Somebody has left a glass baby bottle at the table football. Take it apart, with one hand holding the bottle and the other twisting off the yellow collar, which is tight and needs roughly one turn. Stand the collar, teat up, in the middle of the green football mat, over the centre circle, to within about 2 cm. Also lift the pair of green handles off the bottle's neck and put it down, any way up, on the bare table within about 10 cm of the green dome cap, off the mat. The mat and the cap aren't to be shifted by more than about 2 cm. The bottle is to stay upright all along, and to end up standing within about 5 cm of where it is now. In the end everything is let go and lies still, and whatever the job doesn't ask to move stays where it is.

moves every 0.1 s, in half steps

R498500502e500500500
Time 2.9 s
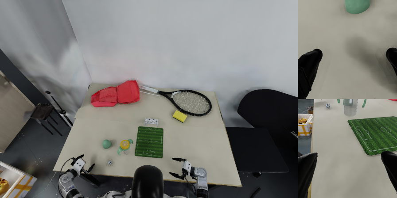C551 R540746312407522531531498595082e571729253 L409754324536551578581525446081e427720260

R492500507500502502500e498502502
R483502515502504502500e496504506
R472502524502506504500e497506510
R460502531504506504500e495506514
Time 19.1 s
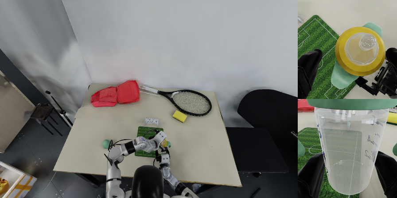C551 R527753344489508599599501511059e563735266 L527732344549576543566501424080e464695311

R496496496 L506492500
R496496496 L504494500
R489498491500482500490 L495496492500518498500
R481500483500464500490 L489496483500534500500
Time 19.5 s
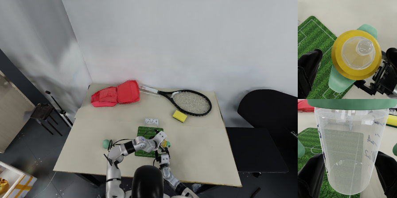C551 R526752344484507598599499516059e564735266 L527732343552576539561498421081e463695311

R474500478498454502490 L480498479502546502500
R472502478498452504490 L478500480504548502500e471502494
R474506478496452504490 L475504482504548502500e471502494
R476504478498452504490 L477502482504550502500
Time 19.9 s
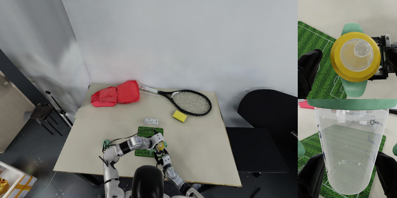C551 R521752340455507589589499545059e569731266 L523731339562575523537498407081e457694310

R476498480498452504490 L477500482504550502500
R478498480498454502490 L476504480502550502500
R479500482498454502490 L478504480502550502500
R480500479498454502490 L476502480502550502500
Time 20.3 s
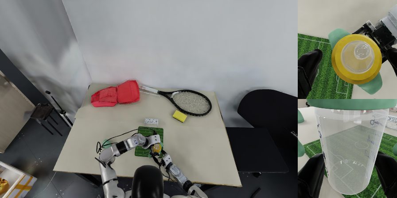C551 R516752336430507572572500570059e571728268 L520731335567574503508497400081e454693309

R483500481498454504490 L476502480504550502500
R485500481498454502490 L473504484504550502500
R485500483498456502490 L473504482504550502500
R485500481498456502490 L471504484502550502500
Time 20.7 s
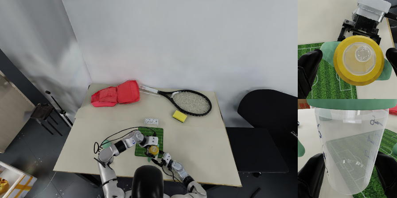C551 R512752331412507547548500588059e570727273 L517731331565574484478498403081e453692308

R485500483496456502490 L471504482502548502500
R485502485496456502490 L471504482502548502500
R495502492496474502490 L479506488500532502500
R495500492496476502490 L481506487500530502500
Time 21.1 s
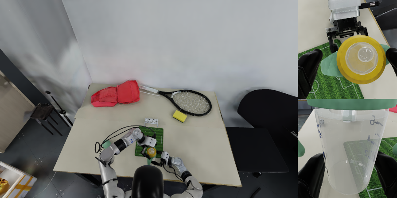C551 R508752328403507524524501597059e566728279 L513730328560574469454499411081e454693309

R498498494498476502490 L481506489500528502500
R494496494498474502490 L481506487500530502500
R496498494498476502490 L481506487500528502500
R496498494498478502490 L481508487500528502500
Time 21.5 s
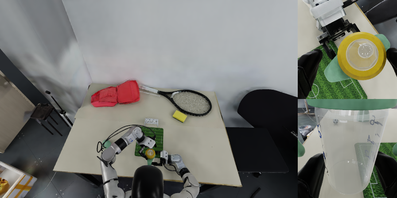C551 R506752325400507506507501600059e562728283 L511730326553574459440500420081e455694309

R494496496498478502490 L481508487500528502500
R498496498496482502490 L483506491500524502500
R500496502496490502490 L488504495498514502500
R504498506 L494504498
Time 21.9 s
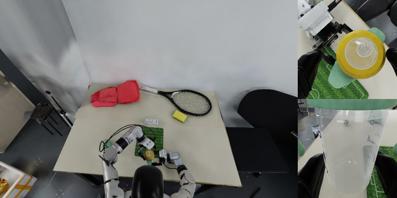C551 R505752324400507495495502600059e559728287 L509731325548574453430499428081e457695310

R505496510 L496504500
R503492510 L496504498
R503492510 L496504498
R503492510 L496504498
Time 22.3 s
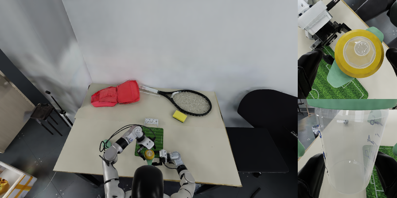C551 R505752324400506495495502600059e558728287 L508731325548574453430499428081e457695310

R503494508 L496502500
R502498504
hold
hold
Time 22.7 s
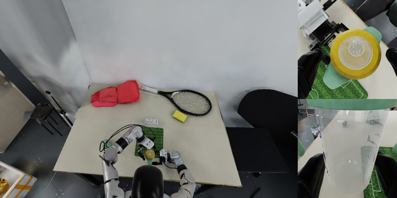C551 R505751325400505496496502600059e558728287 L508731325547574452430499429081e457695310

L496502500500500500460
L494502500500500500460
R507500508500516500490 L504500506500484500460
R515500515502534500490 L513500513500468500460
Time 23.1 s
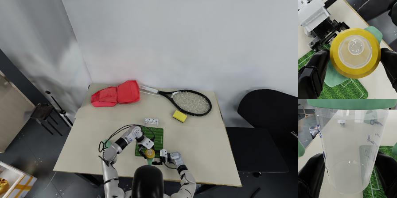C551 R506752326400506502502503600059e560728286 L509731326550574456434500425060e456695310

R521498518502544500490 L519500517498456502460
R519498519502544500490 L519500519498454502460e481476493
R515496519502542502490 L520498521498452502490e485476493
R517498519502544502490 L521498518498452502490
